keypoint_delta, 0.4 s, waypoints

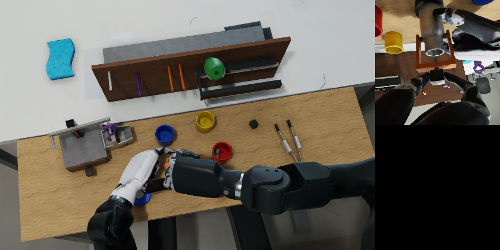R -17 873 199, -34 66 67, -93 -14 -33, 19, tips 6 97 172, 8 136 185, -6 95 121, -25 98 124, -43 98 120. L -29 972 210, 83 56 4, -4 -1 100, 44, tips 4 110 164, 5 177 168, 14 112 108, 34 115 106, 51 120 104. Camera 1021, 0 95 31, 100 0 0

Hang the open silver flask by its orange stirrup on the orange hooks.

R500499503483497496519502509t500500500i500500500 L507501499502497514499498472t500495501i500508499m500500500
